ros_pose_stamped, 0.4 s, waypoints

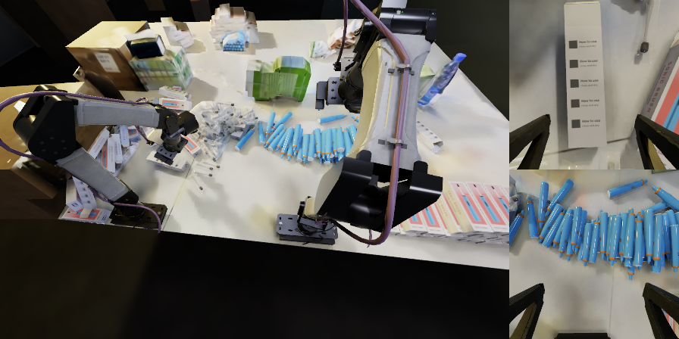R 273 -353 326, 48 -1 -88, -1 -100 0, 90. L 247 248 82, 13 45 -88, 96 -27 1, 77. Camera -157 -176 656, 52 9 -85, 10 -99 -5
right_pose: {position: {x: 0.2730, y: -0.3529, z: 0.3259}, orientation: {x: 0.969, y: -0.003, z: 0.248, w: 0.003}}
right_gripper: {position: 0.0896}
left_pose: {position: {x: 0.2469, y: 0.2480, z: 0.0821}, orientation: {x: -0.772, y: -0.587, z: -0.196, w: 0.145}}
left_gripper: {position: 0.0771}

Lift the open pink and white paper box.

left_pose: {position: {x: 0.2428, y: 0.2510, z: 0.0812}, orientation: {x: -0.758, y: -0.599, z: -0.199, w: 0.165}}
left_gripper: {position: 0.0768}
